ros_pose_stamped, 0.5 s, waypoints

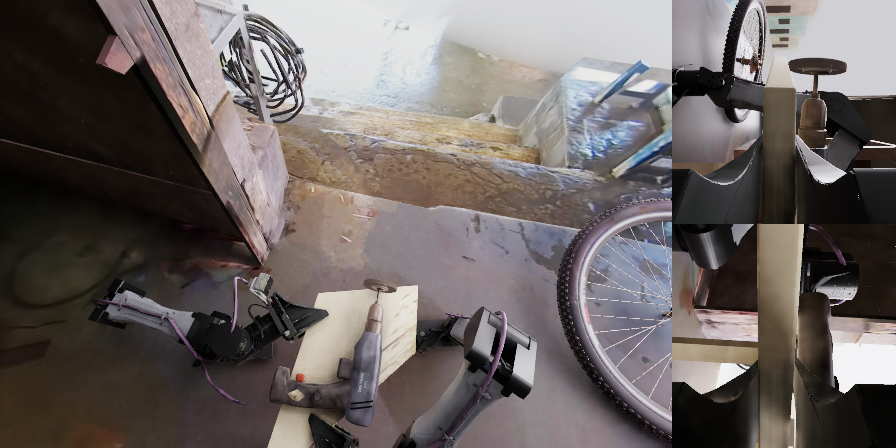R -179 71 262, 50 87 -3, -1 4 100, 21. L 20 51 269, 50 -87 1, -2 0 100, 20. Camera -126 15 929, 48 -1 -88, -6 -100 -2
right_pose: {position: {x: -0.1786, y: 0.0706, z: 0.2620}, orientation: {x: 0.174, y: 0.695, z: 0.672, w: 0.188}}
right_gripper: {position: 0.0209}
left_pose: {position: {x: 0.0196, y: 0.0508, z: 0.2686}, orientation: {x: 0.682, y: 0.177, z: 0.188, w: 0.684}}
left_gripper: {position: 0.0204}

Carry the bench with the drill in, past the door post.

right_pose: {position: {x: -0.1736, y: 0.0669, z: 0.2776}, orientation: {x: 0.178, y: 0.685, z: 0.680, w: 0.191}}
right_gripper: {position: 0.0000}
left_pose: {position: {x: 0.0245, y: 0.0610, z: 0.2839}, orientation: {x: 0.655, y: 0.205, z: 0.160, w: 0.709}}
left_gripper: {position: 0.0000}
